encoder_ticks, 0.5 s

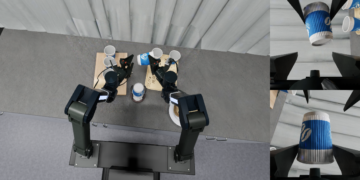R joints 14 120 53 64 -20 79, 506 -62 246, 84 55 -4, -7 18 98, 72. L joints -20 118 50 69 12 -89, 490 38 254, 86 -51 -2, -2 0 -100, 82. Camera 56 6 1002, 33 1 -94, 6 -100 1
2212,3410,2654,2772,1822,2943,72,1817,3387,2615,2837,2185,1033,82

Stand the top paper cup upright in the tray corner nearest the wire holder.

2118,3381,2641,2509,1637,2199,69,1951,3323,2489,2906,2321,1028,84
